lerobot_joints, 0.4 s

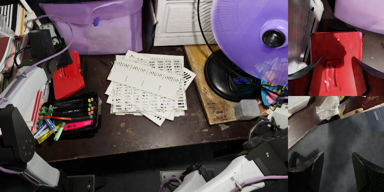R joints -64 51 48 -40 -2 -36, 101 -470 194, 35 -65 -68, -54 -73 42, 54. L joints 1 107 77 -12 -9 -8, 496 259 122, 73 16 -66, 22 -98 0, 52. Camera 29 -64 821, 37 -2 -93, -5 -100 0
{"right_j1.pos": -63.7, "right_j2.pos": 50.9, "right_j3.pos": 47.7, "right_j4.pos": -39.8, "right_j5.pos": -1.6, "right_j6.pos": -36.4, "right_grip.pos": 62, "left_j1.pos": 0.9, "left_j2.pos": 107.1, "left_j3.pos": 76.9, "left_j4.pos": -11.7, "left_j5.pos": -8.6, "left_j6.pos": -7.6, "left_grip.pos": 60}

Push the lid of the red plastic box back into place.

{"right_j1.pos": -63.7, "right_j2.pos": 50.9, "right_j3.pos": 47.7, "right_j4.pos": -39.8, "right_j5.pos": -1.6, "right_j6.pos": -36.4, "right_grip.pos": 63, "left_j1.pos": 0.9, "left_j2.pos": 107.5, "left_j3.pos": 76.5, "left_j4.pos": -10.9, "left_j5.pos": -9.0, "left_j6.pos": -7.8, "left_grip.pos": 60}
